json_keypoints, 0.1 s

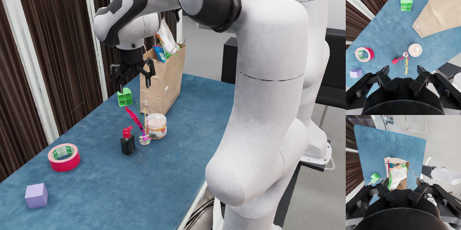R 556 -328 359, -26 0 -96, -96 -11 26, 85. L 490 7 243, -1 0 -100, -63 -78 0, 85. Camera -86 735 764, 42 -71 -57, -87 -49 -2
{"right": {"points": [587.5, -328.3, 475.2, 606.2, -322.9, 345.7, 505.6, -334.0, 373.1]}, "left": {"points": [490.4, 6.6, 362.9, 456.6, -34.2, 243.1, 522.7, 47.3, 242.6]}}

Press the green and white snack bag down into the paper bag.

{"right": {"points": [562.9, -329.7, 477.1, 581.9, -326.9, 347.5, 481.3, -338.3, 375.0]}, "left": {"points": [490.0, 6.6, 362.8, 456.3, -34.3, 243.0, 522.5, 47.2, 242.7]}}
